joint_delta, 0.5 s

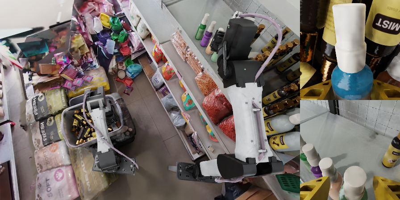R joints 9 93 109 -40 25 9, 468 -207 116, 89 -28 -37, -30 -95 2, 48. L joints 22 168 76 -1 -8 -22, 281 348 -612, -11 11 -99, 68 -72 -15, 35. Camera 17 46 524, 39 2 -92, 9 -100 2

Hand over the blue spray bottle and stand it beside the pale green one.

R542409433475502522501 L507307368467550576465
